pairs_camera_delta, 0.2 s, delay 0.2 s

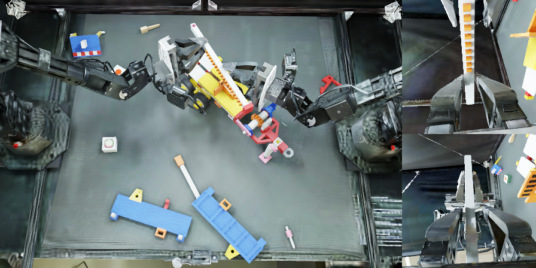R 59 -145 876, -84 -49 23, 1 41 91, 31. L 5 -214 902, 87 -45 20, 1 42 91, 16. Camera 993, 0 -35 -93

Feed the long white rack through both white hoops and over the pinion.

R: position x=-4 y=+0 z=-3 rotation rx=-0.4 ry=-0.3 rz=+0.0 grip=-3 | L: position x=+0 y=+0 z=+0 rotation rx=+0.0 ry=+0.1 rz=+0.0 grip=-16
